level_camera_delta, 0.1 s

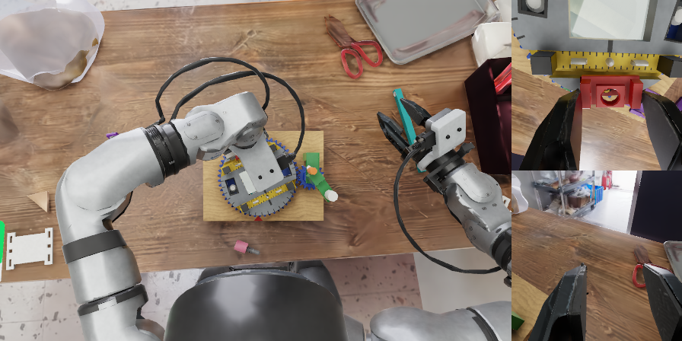R 226 546 237, -52 18 84, 85 -2 53, 39. L -21 610 194, -1 100 8, -87 3 -48, 43. Camera 737, 0 97 24, 100 0 0

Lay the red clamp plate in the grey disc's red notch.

R500500500500500500501 L500500502501502500457
